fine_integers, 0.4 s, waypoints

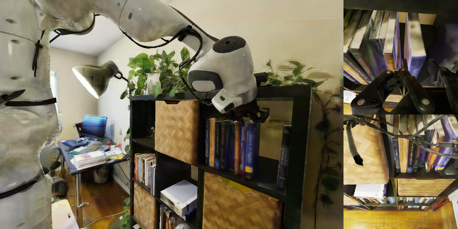R 613 -302 584, 78 4 -62, 5 -100 1, 40. Camera 16 -450 653, 72 69 -7, 69 -73 2
61329,-30199,58378,-28164,-789,-13543,4012

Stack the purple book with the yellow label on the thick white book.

63573,-30539,57742,-27955,-977,-13568,4085
